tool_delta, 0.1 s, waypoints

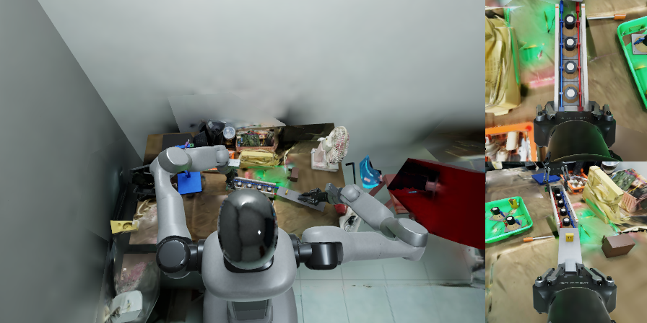R 277 1442 595, -65 71 28, 39 0 92, 22. L -67 1477 693, 25 97 -5, -20 0 -98, 65. Camera 1502, -2 87 49, 100 2 0

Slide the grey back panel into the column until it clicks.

R503502499501501499478 L500500500500500501459
